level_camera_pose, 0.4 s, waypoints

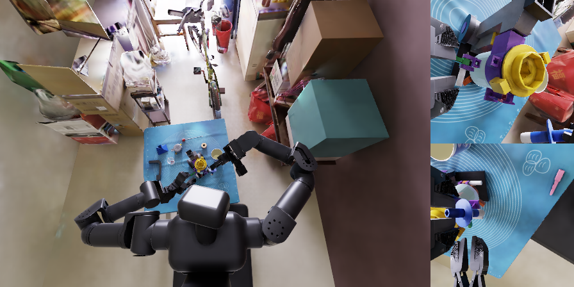R -15 1066 249, -48 86 -18, -69 -50 -53, 14. L -166 1169 206, 39 76 51, 78 3 -63, 23. Camera 1341, -1 94 35, 100 1 0
R496766312452586482431450447014 L458792302539576551578503437023

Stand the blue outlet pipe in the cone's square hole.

R488758316455587478462459417000 L458792302539576552578503437023
